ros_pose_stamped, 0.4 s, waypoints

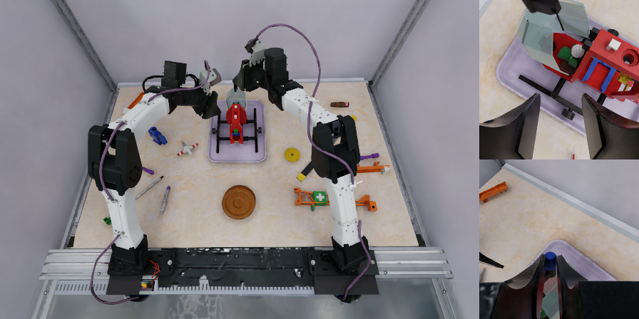R 588 10 192, 66 71 -25, 66 -71 -26, 14. L 505 89 143, 42 -73 -54, -86 -50 1, 48. Camera -114 -18 855, 49 2 -87, 0 -100 -2
right_pose: {position: {x: 0.5882, y: 0.0102, z: 0.1917}, orientation: {x: -0.761, y: -0.215, z: -0.523, w: 0.317}}
right_gripper: {position: 0.0142}
left_pose: {position: {x: 0.5047, y: 0.0887, z: 0.1426}, orientation: {x: 0.762, y: -0.436, z: 0.414, w: 0.242}}
left_gripper: {position: 0.0480}

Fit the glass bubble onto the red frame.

right_pose: {position: {x: 0.5714, y: 0.0104, z: 0.1915}, orientation: {x: -0.722, y: -0.239, z: -0.574, w: 0.304}}
right_gripper: {position: 0.0000}
left_pose: {position: {x: 0.5048, y: 0.0888, z: 0.1426}, orientation: {x: 0.762, y: -0.436, z: 0.413, w: 0.242}}
left_gripper: {position: 0.0481}
